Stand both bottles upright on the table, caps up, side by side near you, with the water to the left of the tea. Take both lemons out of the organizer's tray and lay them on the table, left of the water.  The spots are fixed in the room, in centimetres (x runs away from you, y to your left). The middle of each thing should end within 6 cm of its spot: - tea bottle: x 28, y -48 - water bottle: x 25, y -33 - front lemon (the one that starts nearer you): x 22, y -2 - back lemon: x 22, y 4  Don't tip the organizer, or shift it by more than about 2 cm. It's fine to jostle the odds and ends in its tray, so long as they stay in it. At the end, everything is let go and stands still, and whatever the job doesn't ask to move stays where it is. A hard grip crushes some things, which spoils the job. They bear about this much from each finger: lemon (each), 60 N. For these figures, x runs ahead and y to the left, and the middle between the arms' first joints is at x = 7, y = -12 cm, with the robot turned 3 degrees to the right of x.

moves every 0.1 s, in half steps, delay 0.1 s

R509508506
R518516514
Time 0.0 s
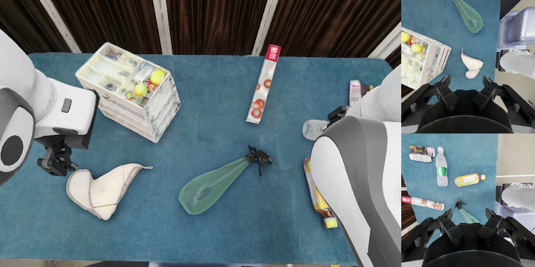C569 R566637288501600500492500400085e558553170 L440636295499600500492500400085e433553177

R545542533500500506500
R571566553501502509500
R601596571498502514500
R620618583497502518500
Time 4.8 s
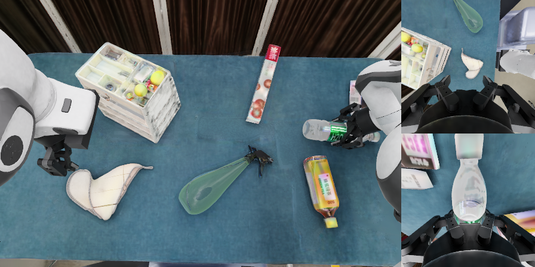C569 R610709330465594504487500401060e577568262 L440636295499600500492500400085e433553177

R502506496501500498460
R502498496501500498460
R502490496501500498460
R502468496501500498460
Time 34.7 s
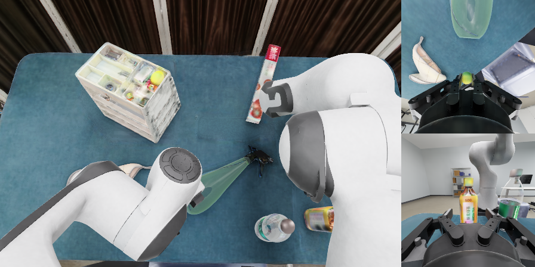C569 R586684275510505401401500490085e557586278 L473690256473594478562499422024e444546202

L531610461491504501490
L532584480492500499490
L531566493493498497490
L530548501493498497490
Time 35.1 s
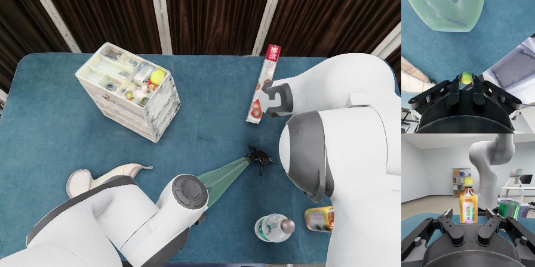C569 R586684275510505401401500490085e557586278 L473704251471593477560499420024e448546219

L530534506495498496490
L531522508495496496490
L530512510
L527508513
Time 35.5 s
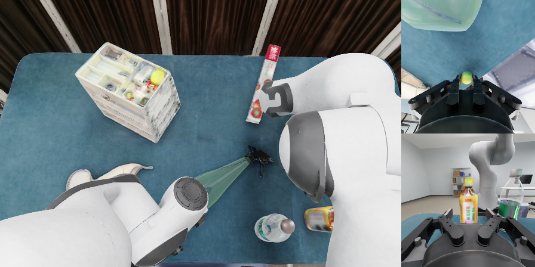C569 R586684275510505401401500490085e557586278 L473707250471593476560498420024e450547227

L526506515
L524504514
L523506512
L521506511
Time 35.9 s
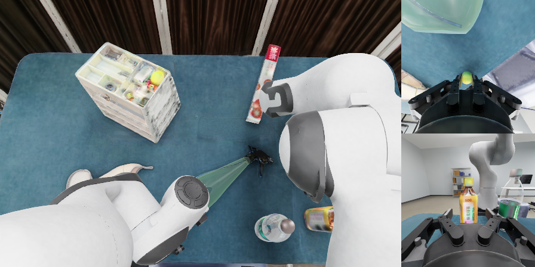C569 R586684275510505401401500490085e557586278 L474708251472593476561498420024e450547228

L516504504
L511504500
L503502497
hold
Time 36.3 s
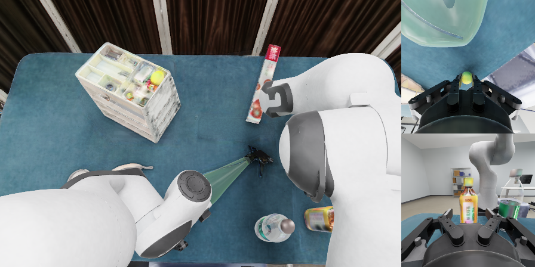C569 R586684275510505401401500490085e557586278 L477709252473593474562496421024e450548232

L499498497
L498496499
L497496501
L495496502
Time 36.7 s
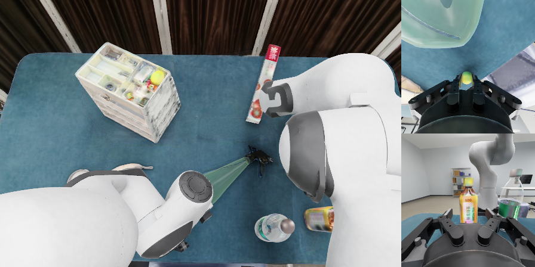C569 R586684275510505401401500490085e557586278 L477709251473593474561495421024e450548232

L495496502
L495496502
L495496502
L495496502
L496496500
L496498500
L496498498
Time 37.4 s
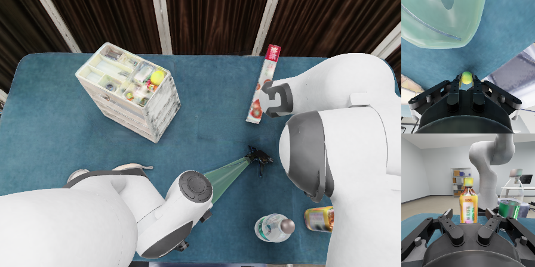C569 R586684275510505401401500490085e557586278 L477708252473593474561496421024e450548232

hold
hold
hold
hold
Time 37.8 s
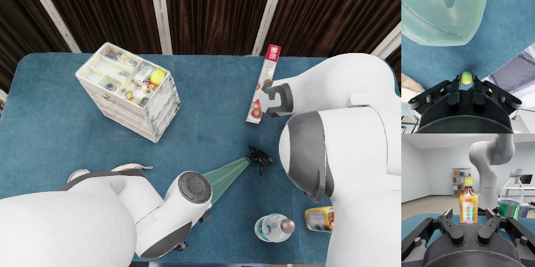C569 R586684275510505401401500490085e557586278 L477708252473593475561496421024e450548231

hold
L501500498500502500520
L501500498500502500520
L501498498500502500520
L501498498500500500513
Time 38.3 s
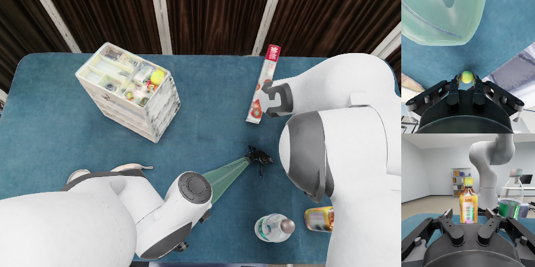C569 R586684275510505401401500490085e557586278 L477708252473593475561496421040e450548231

L504488502500500500505
L505476504
L511442511
L517410518
